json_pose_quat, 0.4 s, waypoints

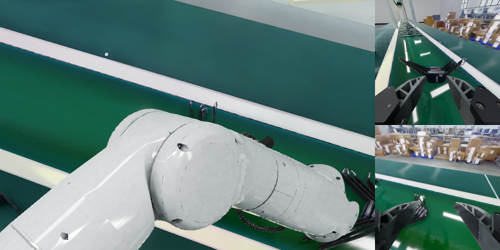R 466 -296 153, 80 22 -56, 26 -96 -1, 79. L 485 114 67, 39 80 -47, 90 -44 0, 42. Camera 96 15 784, 50 19 -85, 36 -93 0
{"right": {"position": [0.466, -0.296, 0.153], "rotation": [0.065, -0.876, -0.116, -0.463], "gripper": 0.079}, "left": {"position": [0.485, 0.114, 0.067], "rotation": [0.274, -0.726, -0.454, -0.437], "gripper": 0.042}}

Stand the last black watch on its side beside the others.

{"left": {"position": [0.483, 0.110, 0.042], "rotation": [0.271, -0.729, -0.456, -0.433], "gripper": 0.031}}
